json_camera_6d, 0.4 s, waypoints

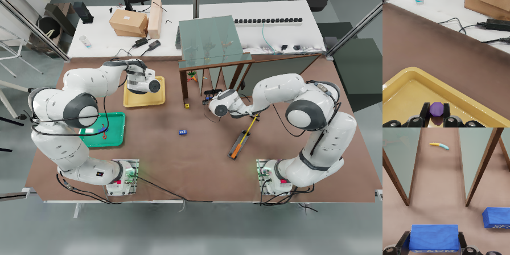R 145 -212 1120, -6 -34 94, 99 -14 1, 56. L -371 -355 1092, -49 -36 80, 76 -62 18, 17. Camera 1051, -2 -32 -95
{"right": {"position": [0.145, -0.212, 1.120], "rotation": [-0.129, -0.930, -0.345, 0.990, -0.140, 0.008], "gripper": 0.056}, "left": {"position": [-0.371, -0.355, 1.092], "rotation": [-0.430, -0.694, -0.578, 0.761, -0.623, 0.181], "gripper": 0.017}}

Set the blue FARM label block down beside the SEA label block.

{"right": {"position": [0.245, -0.194, 1.104], "rotation": [-0.111, -0.926, -0.361, 0.991, -0.130, 0.027], "gripper": 0.015}, "left": {"position": [-0.371, -0.355, 1.092], "rotation": [-0.429, -0.694, -0.578, 0.762, -0.622, 0.181], "gripper": 0.000}}
